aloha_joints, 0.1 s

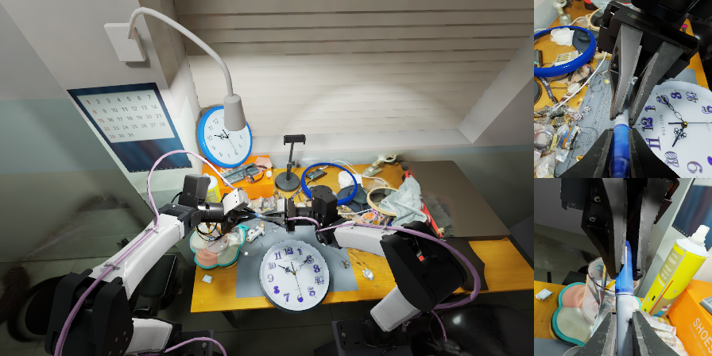R joints 24 95 42 40 -58 -29, 300 9 204, 12 99 -13, 95 -7 30, 9. L joints -17 83 57 -21 55 41, 298 52 226, 14 -90 -41, -99 -15 1, 9. Camera -66 27 822, 65 -4 -76, -6 -100 0
[-0.290, 1.453, 1.003, -0.368, 0.968, 0.714, 0.10, 0.427, 1.655, 0.727, 0.691, -1.014, -0.509, 0.10]

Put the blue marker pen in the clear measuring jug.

[-0.290, 1.453, 1.002, -0.368, 0.969, 0.713, 0.05, 0.427, 1.655, 0.726, 0.690, -1.014, -0.509, 0.08]
